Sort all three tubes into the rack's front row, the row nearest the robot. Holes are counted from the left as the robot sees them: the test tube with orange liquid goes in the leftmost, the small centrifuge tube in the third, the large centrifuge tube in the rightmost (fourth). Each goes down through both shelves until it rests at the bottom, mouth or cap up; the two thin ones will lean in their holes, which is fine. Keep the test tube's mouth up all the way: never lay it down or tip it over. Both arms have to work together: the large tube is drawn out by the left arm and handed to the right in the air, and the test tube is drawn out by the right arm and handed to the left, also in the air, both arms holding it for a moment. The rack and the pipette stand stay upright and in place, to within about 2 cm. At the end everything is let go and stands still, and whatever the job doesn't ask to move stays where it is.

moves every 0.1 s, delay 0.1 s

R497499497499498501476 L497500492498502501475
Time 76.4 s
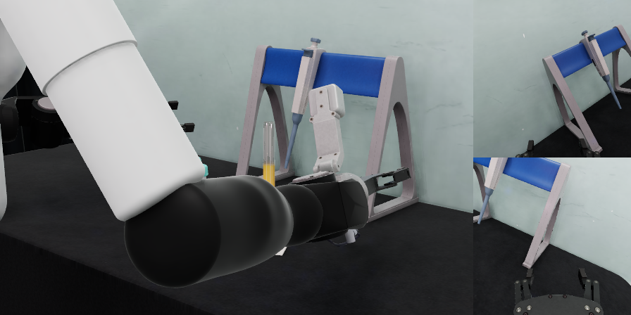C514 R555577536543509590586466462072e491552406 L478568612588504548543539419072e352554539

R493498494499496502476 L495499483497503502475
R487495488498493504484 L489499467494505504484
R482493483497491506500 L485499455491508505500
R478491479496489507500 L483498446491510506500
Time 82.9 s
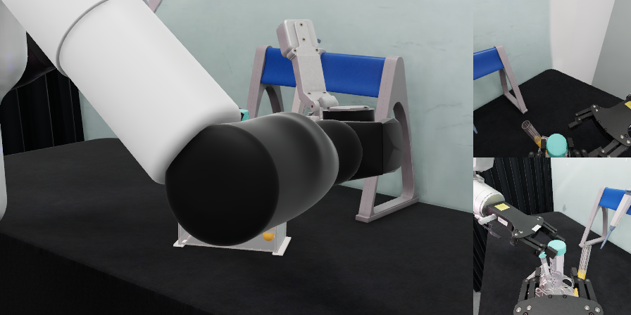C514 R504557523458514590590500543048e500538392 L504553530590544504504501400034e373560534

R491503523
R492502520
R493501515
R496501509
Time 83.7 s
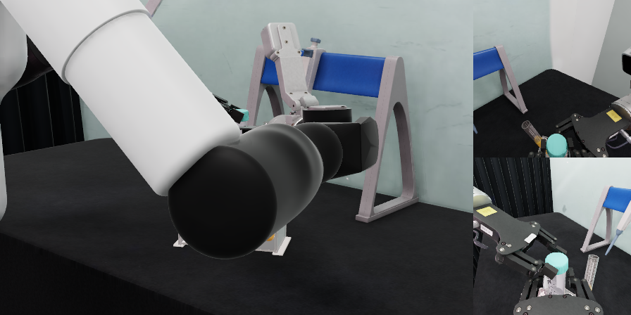C514 R501559533458514590591500542032e500543399 L504553530590544504504501400034e373560534

R499500499500499500491
R499500499500499500491
R499500500500500500491
hold
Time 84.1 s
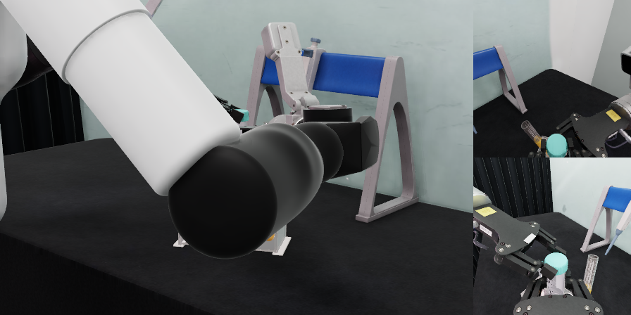C514 R501559533458514590591500542026e500543399 L504553530590544504504501400034e373560534

hold
hold
hold
L500500500500500500514
L500500500500500500513
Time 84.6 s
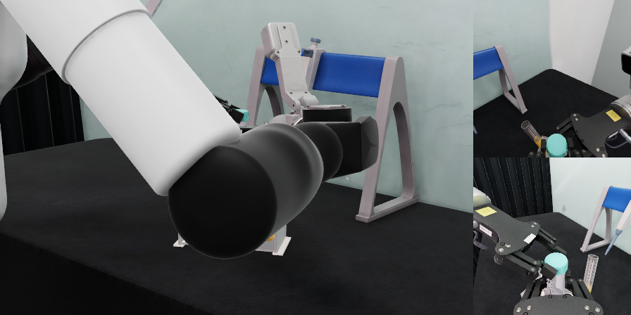C514 R501559533458514590591500542026e500543399 L504553530590544504504501400035e373560534

L500500500500500500509
hold
hold
hold
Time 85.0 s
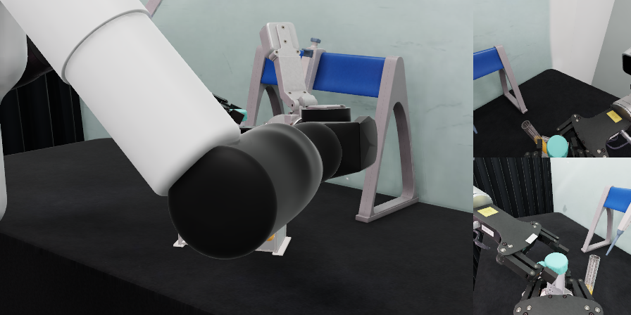C514 R500559533458514590591500542026e500543399 L504553530590544504504501400045e373560534

hold
L493497499
L487494499
R508500498 L475496502499501499500
R516500496 L467499505497501498500
R515499497 L474502506e464491510
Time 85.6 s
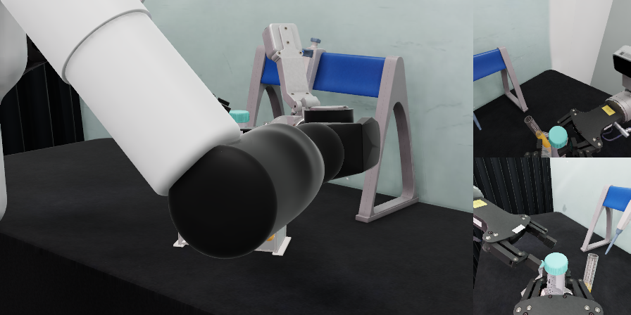C514 R502559533458514590591500542026e500543399 L497551531591542503504500400045e367559535

R515500497 L479511509496501497500e460486511
R517502496 L478519514495502494500
R521502496 L475527518495501496500
R513507498501500500490 L475528518494501496500
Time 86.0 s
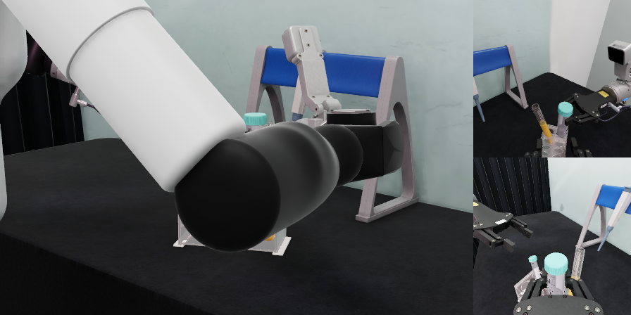C514 R508560531458514590591500542026e501542400 L489554535594535499501493400045e350554538

R506511499 L475526518494501495500
R501514500 L476528518494501496500
R500515500 L476528517493501496500
R499516500 L476527518493501496500
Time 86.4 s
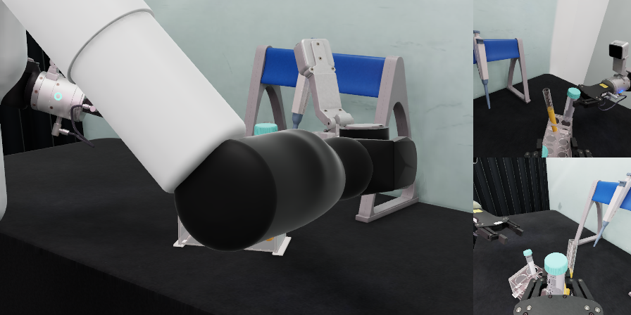C514 R511564531458514590591500542026e501543402 L480563542596526494498485401045e336548537

R499513500 L480523514495501497500
R499515500 L485517511497501498500
R499518500 L488513508497501498500
R499513500 L492509506
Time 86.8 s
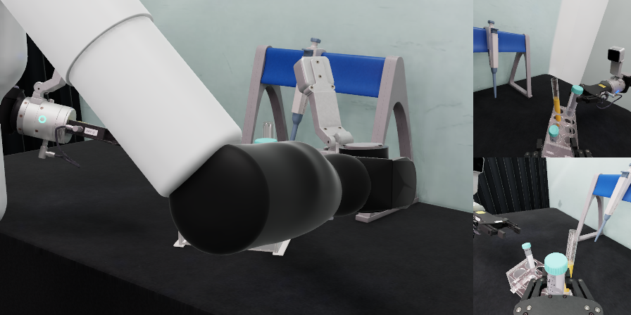C514 R511570531458513590591499542026e500545403 L473570547597521490495479402045e331545535

R499511501 L496506502
R499511501 L499501499
R498512500
R499508500
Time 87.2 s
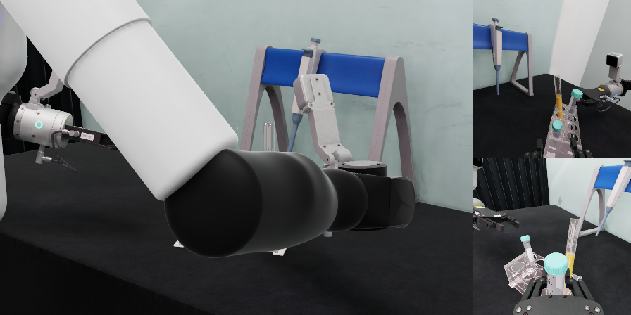C514 R511575531458514590591500542026e499546405 L472571549597520490495478403045e330545535

R499507500
R499506500
R499507501
R499507501
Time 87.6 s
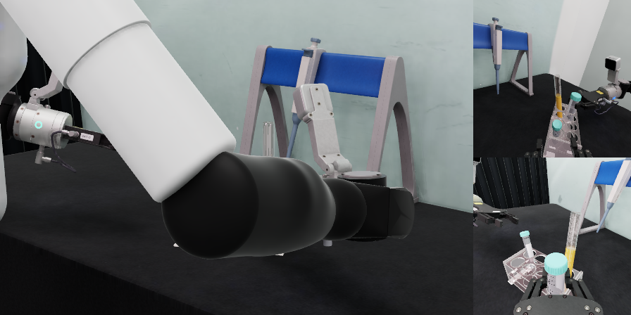C514 R511578531458514590591500542026e499547406 L472571548597520490495478403045e330545535

R499506501
R499503500
hold
hold
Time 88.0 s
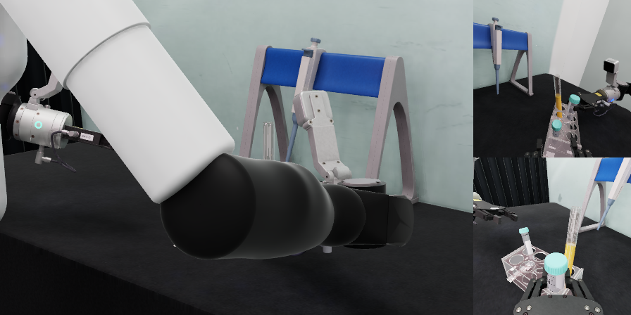C514 R511580531458514590591500542026e498547407 L472571548597520490495478403045e330545535

hold
R499500500500500500520
R499500500500500500520
R499500500500500500516
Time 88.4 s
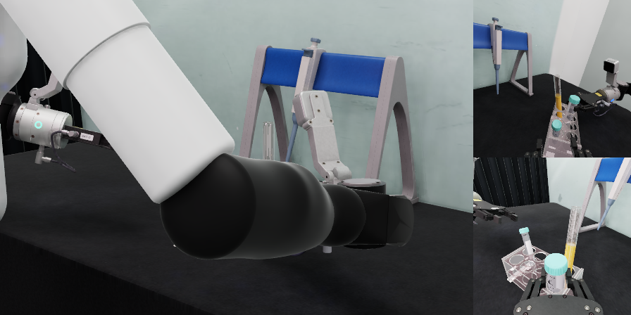C514 R511580531458514590591500542036e498547407 L472571548597520490495478403045e330545535

hold
hold
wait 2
R503493495 L503502499500500499493
R505486490 L507503498500499498493
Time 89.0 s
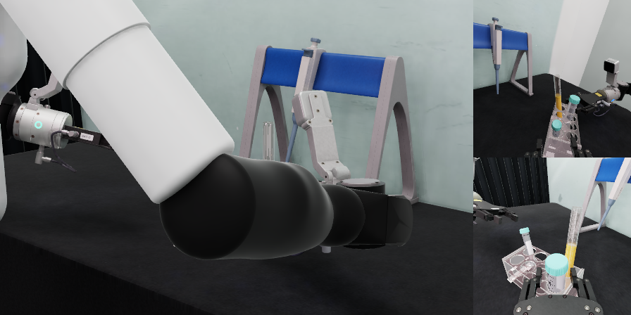C514 R511580530458514590591500542045e499547406 L472571548597520490495478403044e330545535

R510474486497500499500 L513505497501499496500
R512466484494500498500 L518505497502499495500
R511468497488499496500 L520506496501499496500
R507477511483499496500 L521505496501499496500
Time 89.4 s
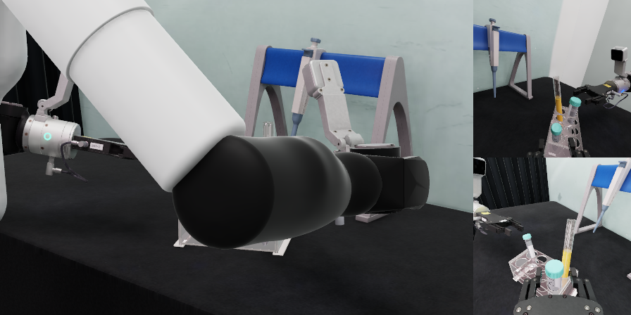C514 R514571526458521588591502542045e502541400 L477574547598516491495480402039e334549533

R506476518483499495500 L520503498501500497500
R506476518483499495500 L519502499
R506477518484499495500 L515500500
R505477518485498495500 L511500499
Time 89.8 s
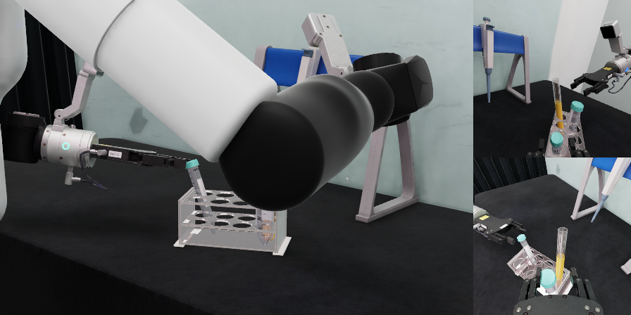C514 R517564531460547579591509541045e510534406 L484575546599513491494480402039e341554532

R503482514489499496500 L506500500
R504486511493500497500 L504500501
R502494505496500499500 L502500501500499500472
R501496503 L501500501500500500472
